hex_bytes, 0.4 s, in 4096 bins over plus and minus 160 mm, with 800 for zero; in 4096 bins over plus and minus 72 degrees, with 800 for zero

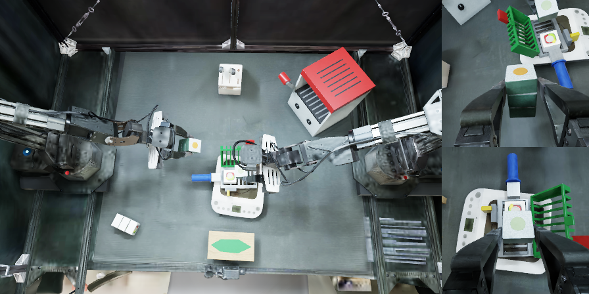R 64 876 206, -64 77 -1, -1 1 100, 36. L -94 853 275, 81 58 3, -9 18 -98, 37. Camera 990, 0 95 30, 100 0 0

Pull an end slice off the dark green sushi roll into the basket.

78B7EE83A7B17887D3FFF4D152A855712590882FFF
